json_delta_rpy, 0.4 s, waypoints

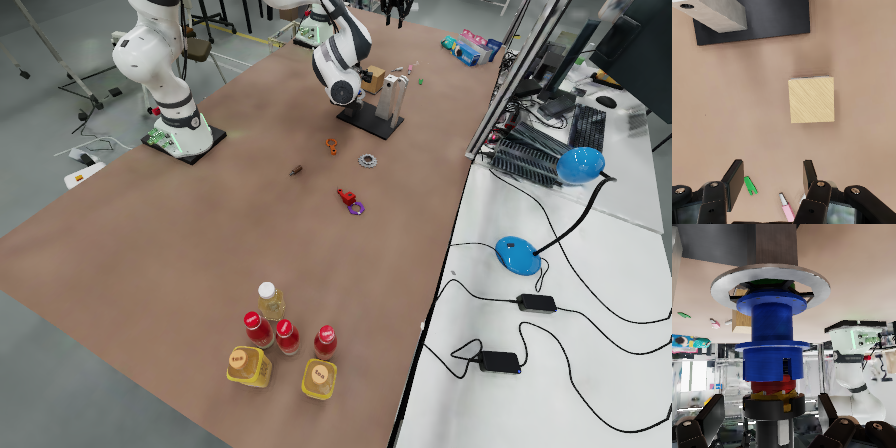R 438 -29 209, -26 93 -27, -97 -26 2, 82. L 477 262 289, 11 4 -99, -97 20 -10, 54. Camera 834 -1081 767, -20 53 -83, 89 44 6

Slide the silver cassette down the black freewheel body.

{"right": {"position": {"x": 69.9, "y": -104.1, "z": -42.9}, "rotation": {"roll": -25.5, "pitch": -8.9, "yaw": 3.3}, "grip": 0.92}, "left": {"rotation": {"roll": 0.0, "pitch": 0.0, "yaw": -0.1}}}
